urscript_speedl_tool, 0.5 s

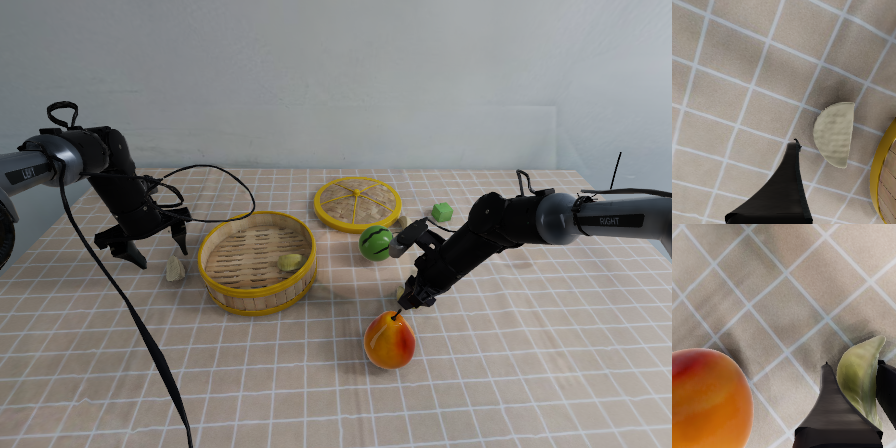R 139 483 358, -39 92 10, 59 17 79, 30. L -310 437 414, 6 100 7, 90 -8 42, 65. Camera 502, 1 66 75, 100 -2 0

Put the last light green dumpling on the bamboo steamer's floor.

speedl(in_tool([0.002, -0.002, -0.009, -0.01, 0.00, 0.00]), a=5) # right
rq_move(255) # right
speedl(in_tool([0.000, 0.000, 0.000, 0.00, 0.00, 0.00]), a=5) # left
rq_move(87) # left
